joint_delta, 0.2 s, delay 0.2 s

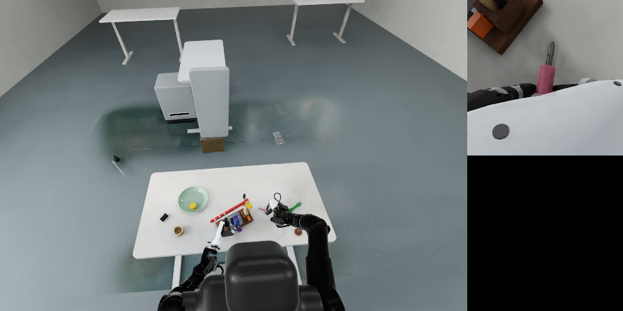R joints 87 -11 -48 64 -7 -21 -19, 499 -172 41, 12 59 -80, 88 -44 -19, 15, tips -26 119 184, -32 161 205, -38 125 157, -59 130 148, -79 136 140. L joints -9 -2 -44 -62 63 18 -31, 404 23 126, 30 -91 28, 96 28 -9, 26, tips 10 117 196, 12 177 203, 23 127 151, 45 133 146, 66 138 140. Camera -45 34 1238, 65 -2 -76, -5 -100 -2

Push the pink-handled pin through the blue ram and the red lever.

R500500500500500500500485t500500500i500500500l500500500 L488487498539493494477474t500499500i500500500
